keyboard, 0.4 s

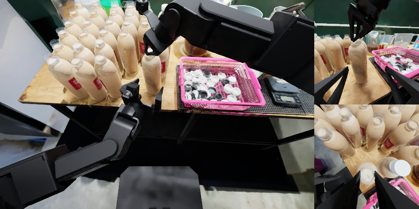R -21 286 388, -45 82 35, 61 0 79, 32. L -25 348 277, 39 -1 92, 92 1 -39, 90. Base. Camera 508, 1 86 50, 100 -1 0

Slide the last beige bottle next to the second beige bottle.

R> d20 f2 s4 k1 j1 x12 L> z3
